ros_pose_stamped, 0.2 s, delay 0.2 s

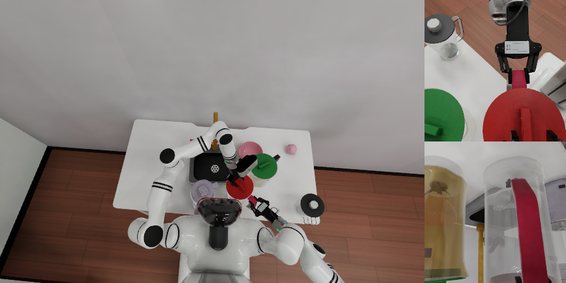R 176 -168 249, 67 66 -35, -70 71 0, 26. L 253 -91 310, -28 -27 -92, -70 72 0, 40. Camera -23 16 1345, 42 2 -91, 5 -100 0
right_pose: {position: {x: 0.1760, y: -0.1678, z: 0.2485}, orientation: {x: -0.313, y: 0.759, z: 0.216, w: 0.529}}
right_gripper: {position: 0.0259}
left_pose: {position: {x: 0.2531, y: -0.0906, z: 0.3104}, orientation: {x: 0.369, y: -0.908, z: 0.073, w: 0.185}}
left_gripper: {position: 0.0397}

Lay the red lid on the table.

right_pose: {position: {x: 0.1760, y: -0.1677, z: 0.2486}, orientation: {x: -0.313, y: 0.759, z: 0.216, w: 0.529}}
right_gripper: {position: 0.0000}
left_pose: {position: {x: 0.2478, y: -0.0955, z: 0.2927}, orientation: {x: 0.369, y: -0.907, z: 0.073, w: 0.187}}
left_gripper: {position: 0.0399}
